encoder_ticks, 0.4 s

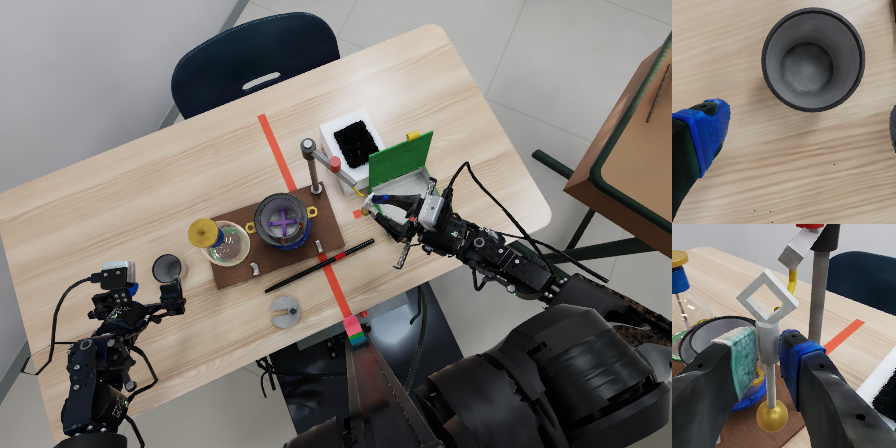R joints -25 48 -17 100 26 17 30, 253 -115 220, 74 67 -2, 67 -74 -1, 10. L joints -13 -62 40 71 -61 -14 23, 306 322 93, 54 -16 -83, -28 -96 0, 80. Camera 144 1 770, 18 -8 -98, -41 -91 0
1766,2591,1859,3187,2339,2241,2390,10,1896,1340,2501,2860,1359,1884,2305,80

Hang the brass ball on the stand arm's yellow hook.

1766,2591,1859,3187,2339,2241,2390,0,1890,1344,2502,2848,1362,1879,2305,80
